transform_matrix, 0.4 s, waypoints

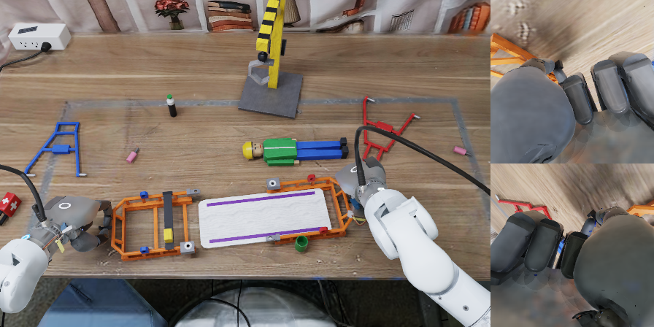R 444 -209 40, 3 -28 -96, -100 -2 -2, 4, tips -29 -162 221, -27 -172 222, -10 -145 132, 11 -149 125, 27 -153 115. L 389 321 43, 8 -18 -98, 99 16 5, 4, tips -22 158 228, -24 170 229, -4 146 139, 19 148 135, 33 153 123. Camera 38 34 879, 52 -1 -86, -2 -100 0
right matrix: 0.013 -1.000 0.027 0.444 -0.959 -0.020 -0.283 -0.209 0.283 -0.022 -0.959 0.040; gripper: 0.004; thumb: -0.029 -0.162 0.221; index: -0.027 -0.172 0.222; middle: -0.010 -0.145 0.132; ring: 0.011 -0.149 0.125; little: 0.027 -0.153 0.115
left matrix: -0.150 0.986 0.078 0.389 0.970 0.162 -0.184 0.321 -0.194 0.049 -0.980 0.043; gripper: 0.004; thumb: -0.022 0.158 0.228; index: -0.024 0.170 0.229; middle: -0.004 0.146 0.139; ring: 0.019 0.148 0.135; little: 0.033 0.153 0.123

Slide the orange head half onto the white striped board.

right matrix: 0.014 -1.000 0.023 0.444 -0.958 -0.020 -0.286 -0.209 0.286 -0.018 -0.958 0.040; gripper: 0.000
left matrix: -0.147 0.986 0.076 0.387 0.970 0.159 -0.184 0.317 -0.194 0.047 -0.980 0.043; gripper: 0.000; index: -0.024 0.169 0.229
